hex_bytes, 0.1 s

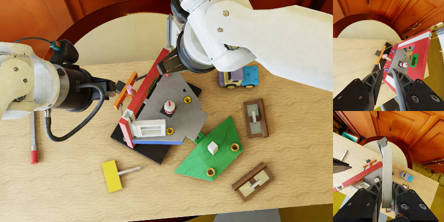R 45 725 314, -13 96 24, 87 0 49, 10. L -117 805 277, 47 86 23, 88 -46 -7, 20. Camera 1064, 0 96 29, 100 0 0

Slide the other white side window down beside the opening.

7D17E982A8117EA7FEFFF800800800800800800BF4
